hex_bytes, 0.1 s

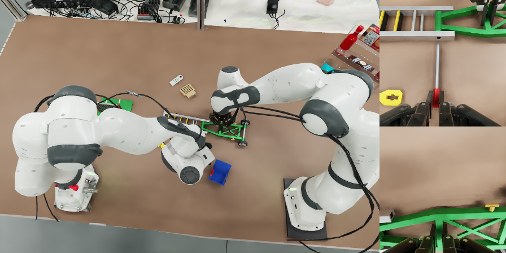R 166 1141 473, -1 92 -39, 97 -8 -21, 11. L 42 1143 342, 11 87 49, 98 0 -21, 11. Camera 1162, 1 92 39, 100 -1 0

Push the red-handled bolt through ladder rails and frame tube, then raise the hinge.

8027F37FD805804811FE9800800800800800800FFF
